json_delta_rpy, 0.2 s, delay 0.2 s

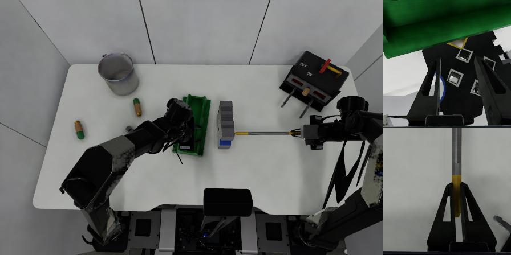R 311 -287 72, 25 60 -76, 94 2 33, 10. L 306 38 66, 30 -56 -77, 94 2 34, 39. Camera 8 42 824, 39 3 -92, 3 -100 -2

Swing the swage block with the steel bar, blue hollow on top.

{"right": {"position": {"x": 0.2, "y": 4.6, "z": -0.1}, "grip": 0.00}, "left": {"position": {"x": 0.1, "y": 0.1, "z": 0.0}}}
